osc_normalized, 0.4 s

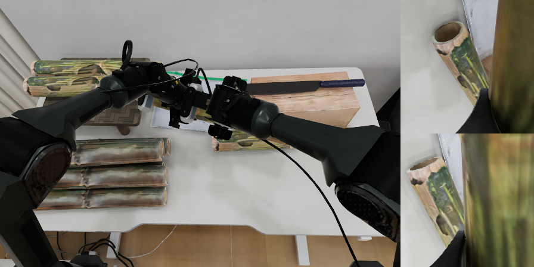R 395 -20 257, 53 -6 -84, 80 -29 52, 91. L 416 64 240, 30 -37 -88, 86 -29 42, 61. Camera 0 1 855, 47 7 -88, 3 -100 -6

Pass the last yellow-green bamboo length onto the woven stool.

[-0.122, -0.279, 0.376, 0.011, -0.002, 0.139, -0.85, 0.109, 0.276, -0.017, 0.007, -0.003, 0.059, 0.10]
